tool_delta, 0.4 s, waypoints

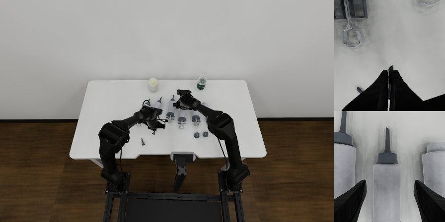R 114 1020 610, 4 95 31, 100 -1 -9, 60. L -69 1006 455, 10 99 3, 94 -9 -33, 5. Camera 1079, 0 87 50, 100 0 0

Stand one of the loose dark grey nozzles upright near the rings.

R526575489505501487501 L500591485478545518495
